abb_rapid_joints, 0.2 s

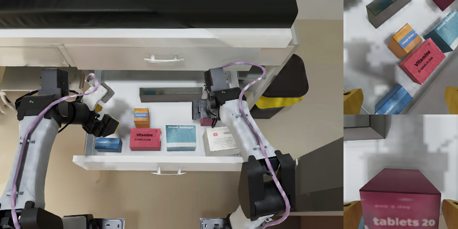R joints 11 104 77 -49 3 10, 380 -165 86, 25 0 -97, 0 -100 0, 79. L joints 4 89 79 -65 33 38, 325 163 197, 26 -53 -81, -66 -71 25, 80. Camera 48 -24 920, 36 -1 -93, 0 -100 1
T_ROB_R: MoveAbsJ [11.2,103.5,76.7,-49.1,2.8,10.4], vmax, fine, tool0;
T_ROB_R: g_MoveTo 79.5;
T_ROB_L: MoveAbsJ [4.2,88.6,79.1,-65.4,32.6,38.0], vmax, fine, tool0;
T_ROB_L: g_MoveTo 79.8;

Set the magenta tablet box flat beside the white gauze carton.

T_ROB_R: MoveAbsJ [11.1,101.8,82.3,-57.4,2.5,10.4], vmax, fine, tool0;
T_ROB_R: g_MoveTo 79.6;
T_ROB_L: MoveAbsJ [4.1,88.7,79.3,-65.6,32.7,38.1], vmax, fine, tool0;
T_ROB_L: g_MoveTo 80.3;
